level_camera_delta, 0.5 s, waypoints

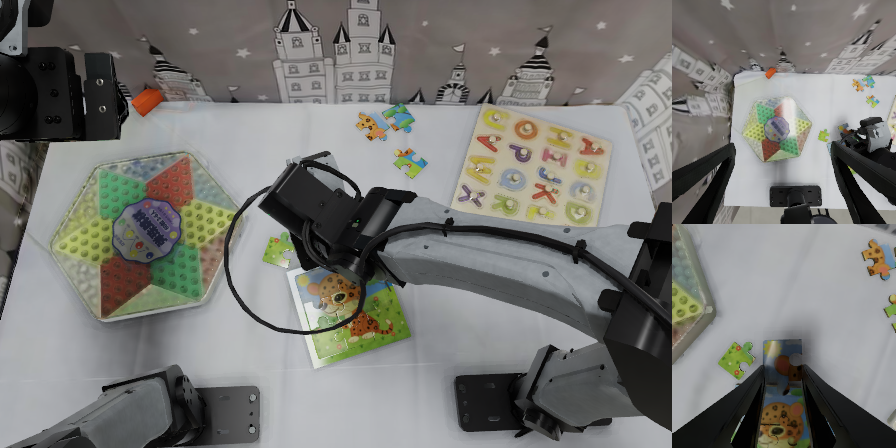R -11 627 231, -18 89 42, 93 1 37, 39. L -244 370 251, -2 88 47, 100 0 5, 98. Camera 684, 1 94 35, 100 -1 0

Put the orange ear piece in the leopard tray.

R488486427506507507496 L500500500
